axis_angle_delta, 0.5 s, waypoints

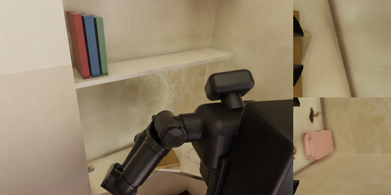R 262 -225 192, 95 13 -28, 13 -99 -2, 105. L 374 204 101, 63 5 -78, 7 -100 0, 43. Camera -509 377 914, 87 -12 -48, -14 -99 0

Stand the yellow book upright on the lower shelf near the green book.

left position: 4.7 -1.7 -3.4; rotation: -0.02 0.40 0.92 2.2; gripper: 4.3
